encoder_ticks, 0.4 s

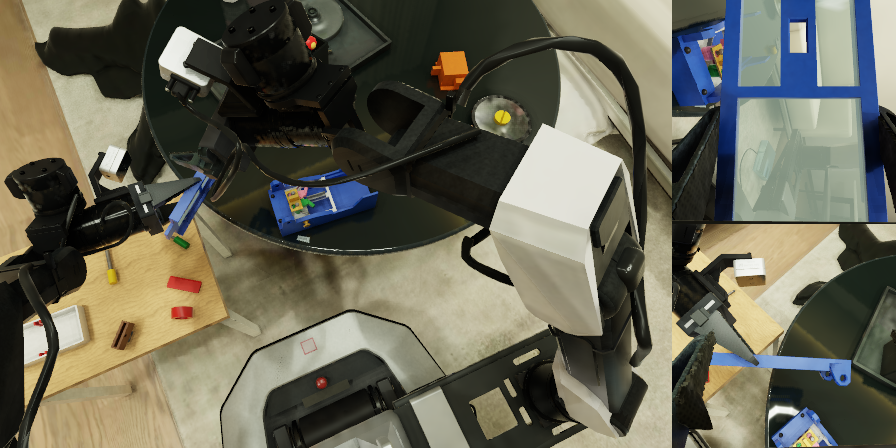R joints 32 125 -111 14 11 -11, 472 3 341, 62 63 -47, 74 -67 7, 100. L joints -14 142 -88 -21 -69 -45, 468 62 185, 8 -97 -22, -18 -23 96, 84. Camera 157 -33 742, 31 -13 -94, -39 -92 0
2417,3470,781,2213,2171,1923,100,1885,3669,1051,1810,1267,1536,84

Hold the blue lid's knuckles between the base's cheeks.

2450,3464,844,2053,2219,1589,101,2042,3634,976,1953,1085,1415,72
